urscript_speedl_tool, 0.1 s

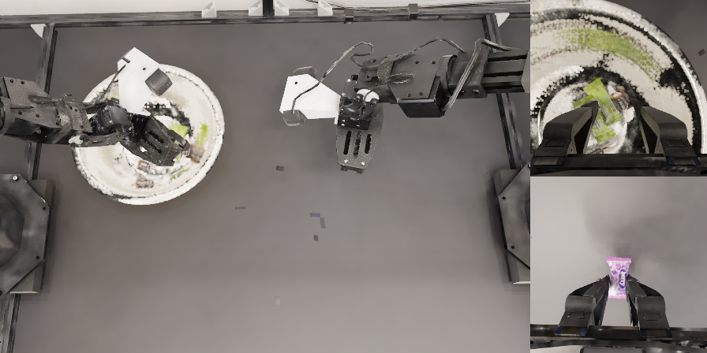R 138 741 308, 4 100 -1, 22 0 98, 17. L -169 744 326, 47 84 27, 74 -21 -64, 43. Camera 787, -2 95 32, 100 2 0

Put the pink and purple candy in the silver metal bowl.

speedl(in_tool([0.078, -0.011, -0.083, 0.00, 0.00, 0.00]), a=5) # right
rq_move(205) # right
speedl(in_tool([-0.003, 0.006, -0.017, -0.02, -0.02, 0.03]), a=5) # left
rq_move(69) # left
